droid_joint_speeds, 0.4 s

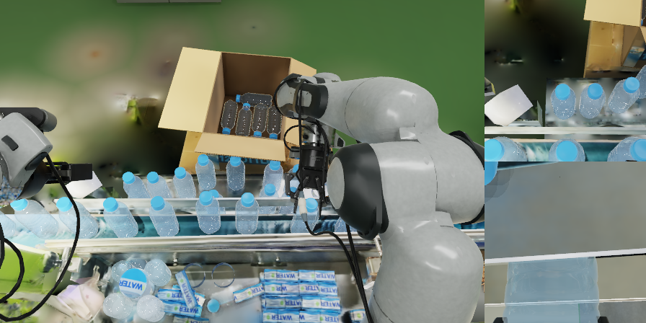R joints -3 34 3 -104 8 78 8, 375 -202 218, -85 14 -51, -16 -99 0, 59. L joints 3 -65 6 -158 3 123 6, 349 296 507, 50 0 -87, -1 -100 0, 89. Camera 49 -30 1068, 49 -1 -87, -1 -100 0

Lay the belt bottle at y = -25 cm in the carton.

[0.00, -0.13, 0.00, 0.06, 0.01, -0.20, 0.02, 0.79, 0.00, 0.00, 0.00, 0.00, 0.00, 0.00, 0.00, 0.01]
